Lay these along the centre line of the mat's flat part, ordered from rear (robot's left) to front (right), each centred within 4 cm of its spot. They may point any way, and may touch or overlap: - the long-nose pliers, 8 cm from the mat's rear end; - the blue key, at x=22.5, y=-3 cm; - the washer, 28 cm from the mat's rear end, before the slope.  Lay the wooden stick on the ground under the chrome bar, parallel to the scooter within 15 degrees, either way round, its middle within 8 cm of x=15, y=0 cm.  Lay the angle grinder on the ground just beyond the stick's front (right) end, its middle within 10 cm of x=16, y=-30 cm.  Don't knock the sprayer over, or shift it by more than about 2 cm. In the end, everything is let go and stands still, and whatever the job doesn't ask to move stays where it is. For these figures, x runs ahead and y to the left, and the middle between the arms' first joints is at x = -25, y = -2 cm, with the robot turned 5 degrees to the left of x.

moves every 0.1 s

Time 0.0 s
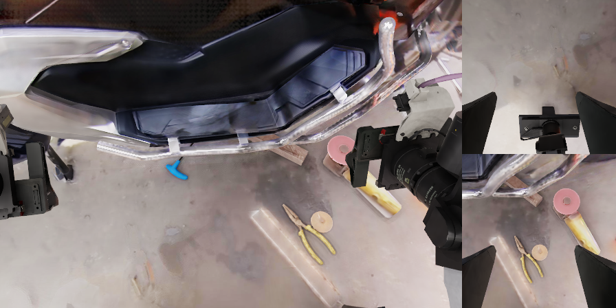C561 R559625319489554584599500514087 L413625297494587548599499513087

R501516500499504500500
R502533501498508500500
R504551500497516500500
R506558499496523500500
R509562498496528501500
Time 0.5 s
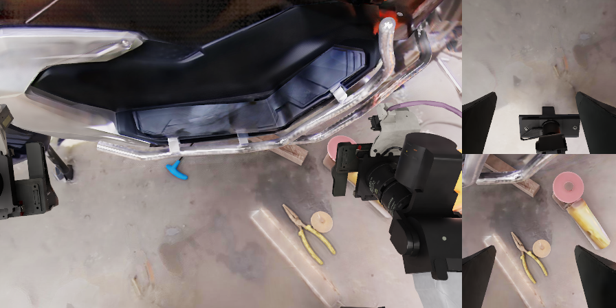C561 R557644320498558581600499502087 L413625297494587548599499513087

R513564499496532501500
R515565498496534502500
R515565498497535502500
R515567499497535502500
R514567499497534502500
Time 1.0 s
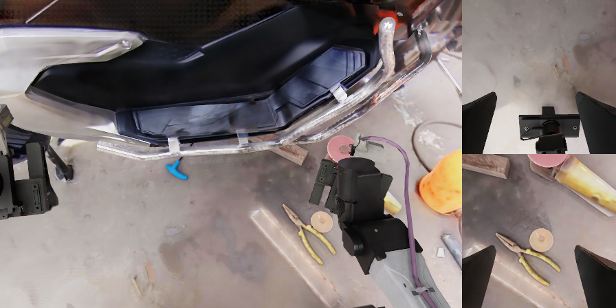C561 R560675319526566571594499467087 L413625297494587548599499513087

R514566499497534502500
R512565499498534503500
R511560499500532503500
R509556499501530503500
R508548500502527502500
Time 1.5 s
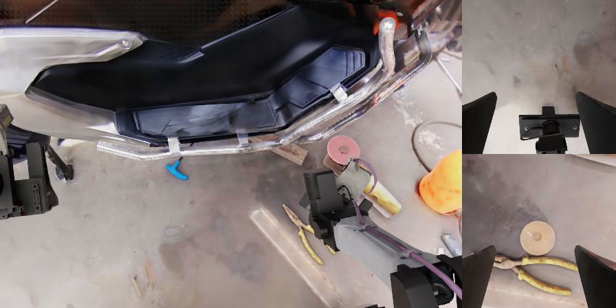C561 R563703318547572551576497435087 L413625297494587548599499513087

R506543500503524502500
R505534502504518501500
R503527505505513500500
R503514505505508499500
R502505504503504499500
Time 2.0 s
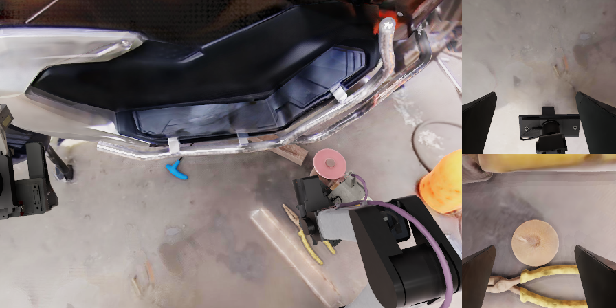C561 R564717317553573542563498423087 L413625297494587548599499513087

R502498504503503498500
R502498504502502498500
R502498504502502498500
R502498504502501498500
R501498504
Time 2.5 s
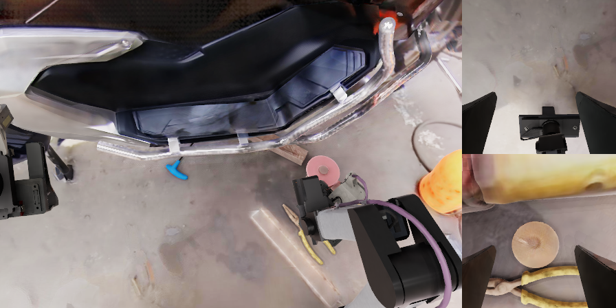C561 R565717317555572542562499421087 L413625297494587548599499513087

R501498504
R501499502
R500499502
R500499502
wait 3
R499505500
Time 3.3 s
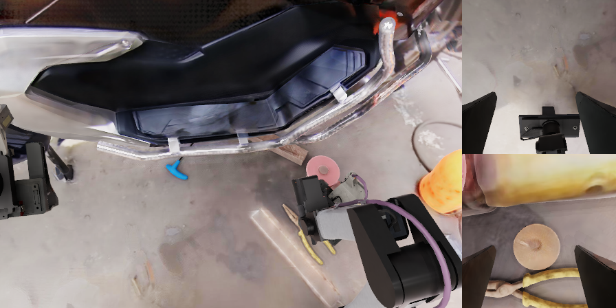C561 R565717318555571543562500421087 L413625297494587548599499513087

R499511500
R500519497
R500523494
R501521491
R501517489496500499500
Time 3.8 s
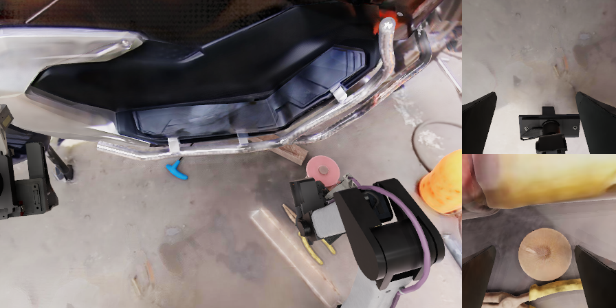C561 R564723320555571544562501421087 L413625297494587548599499513087

R501510489497500499500
R501506491
R502503492
R502503491
R502503491
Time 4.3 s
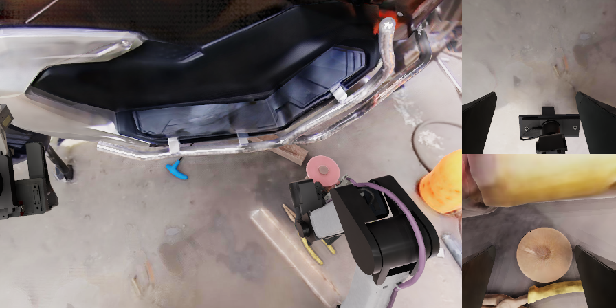C561 R564724320555571544562501421087 L413625297494587548599499513087

R502504491
R501503493
R501502495
R501502496
R501502496
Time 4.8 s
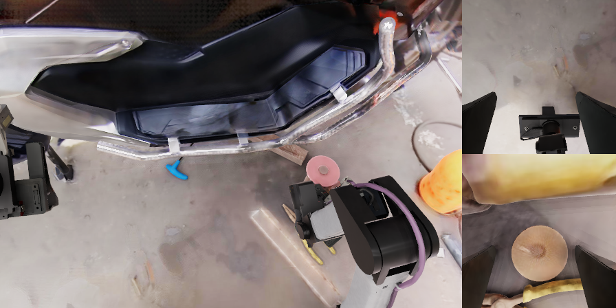C561 R565725319556571544561500421087 L413625297494587548599499513087

R500501497
R500501497
R500501497
R500501497
R500501497
R500501498
R500501498
R500501498
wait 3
R500501499499500501460
R500501499499500501460
R499501500499499501460
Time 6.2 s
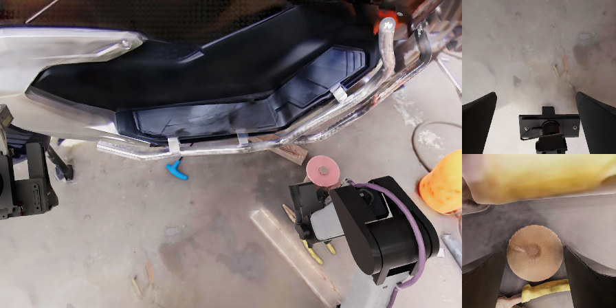C561 R565725318556570543561500421063 L413625297494587548599499513087

R498501500500499501460
R499501500500499501460
R499501499499499501460
R499501499
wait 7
R497482500500498501490
R496464500501497501490
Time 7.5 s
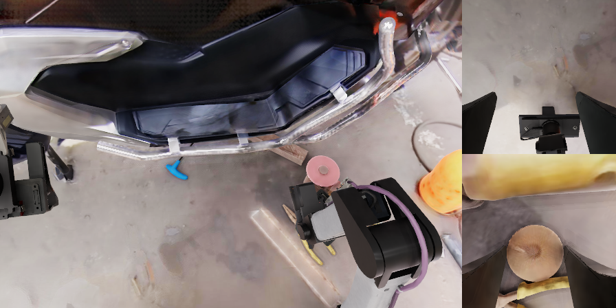C561 R565723315556573540562495422063 L413625297494587548599499513087

R487441508507496502490
R478423524515495503490
R466417528518494503490
R458415531520495504490
R453414529521496505490
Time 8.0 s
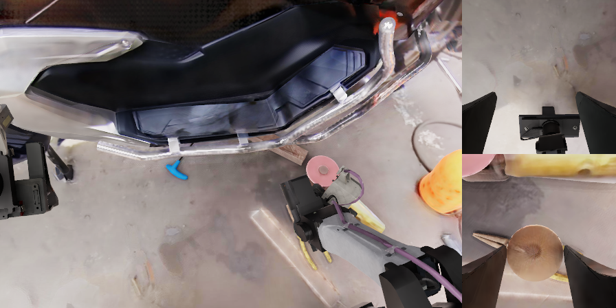C561 R555700311549574546572495431063 L413625297494587548599499513087

R453414526522498506490
R451413526522498507490
R450413526521498507490
R450412530520498508490
R451412532520497509490
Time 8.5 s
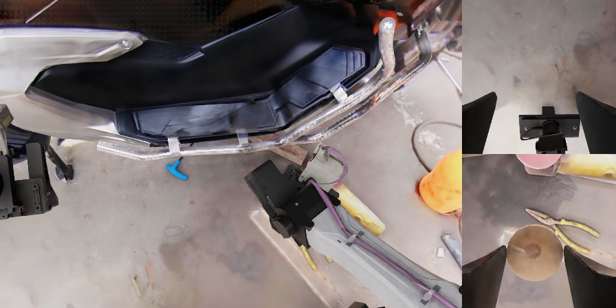C561 R535673315539571559580505441063 L413625297494587548599499513087

R455416541517496508490
R459422547514495506490
R467431558511493505490
R472438564509490504490
R481450568506489503490
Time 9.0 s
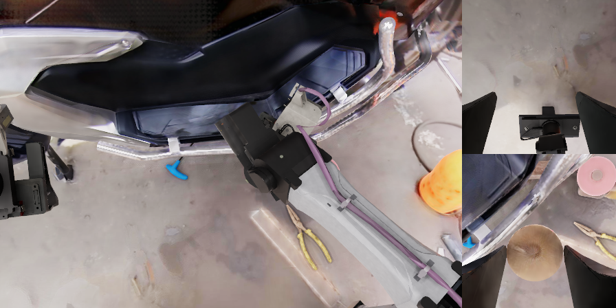C561 R519649334528567569585516450063 L413625297494587548599499513087

R488459570505488503490
R492473564505489503490
R495483558505489503490
R497493544505492502490
R498499535505495502490
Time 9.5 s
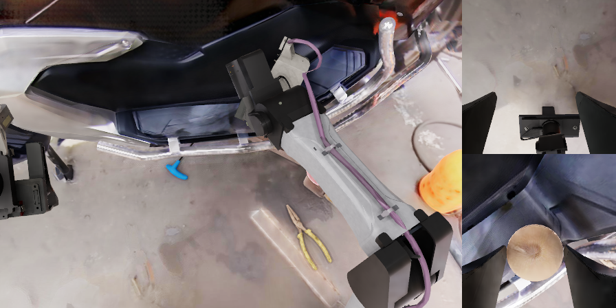C561 R516649356518568571590517461063 L413625297494587548599499513087

R498498522505498502490
R499497515505500502490
R500498510505501502490
R502500508505502502490
R502497507504502502490
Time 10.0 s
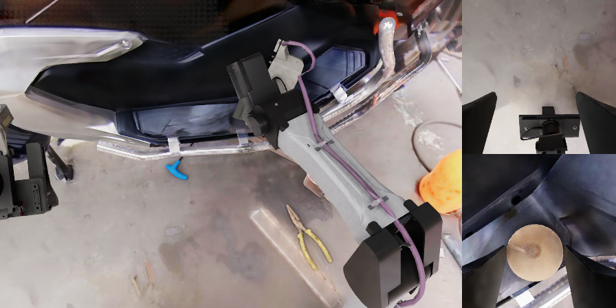C561 R515653359516568572592517464063 L413625297494587548599499513087

R503491507505502502490
R503491507505502503490
R503491506504503503490
R503491506504503503490
R503491506504503503490
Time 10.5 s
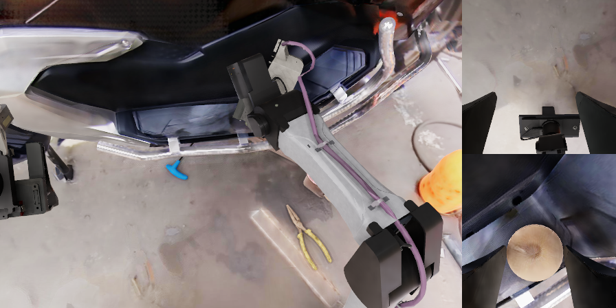C561 R515653359515567573592518464063 L413625297494587548599499513087

R503491506504503502490
R502492504503502502490
R499492502503501501490
R499493502
R500494501
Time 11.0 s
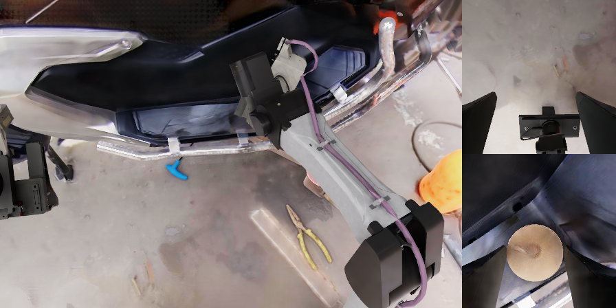C561 R516652360515566573591520463063 L413625297494587548599499513087

R500494500
R500494500
R500495500
R500495500
R500495500
R500495500
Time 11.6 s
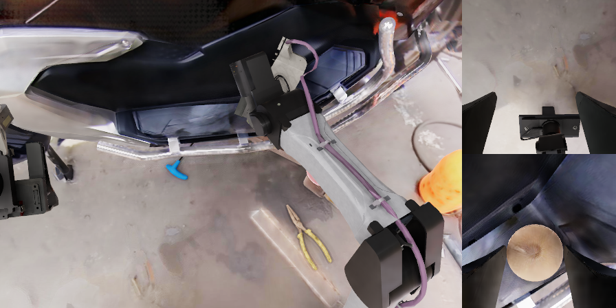C561 R516652360516566574591520463063 L413625297494587548599499513087

R499495500
R499496500
R500496500
R500496500
R500497500
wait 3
